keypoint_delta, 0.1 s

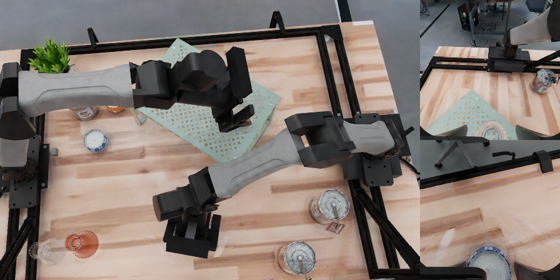R -40 972 89, -10 85 -52, -99 -2 17, 74. L 76 756 335, 84 53 12, 14 -1 -99, 74. Camera 993, 0 95 33, 100 0 0

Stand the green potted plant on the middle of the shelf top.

R501503500502499501502501501 L452473496499500501497502501
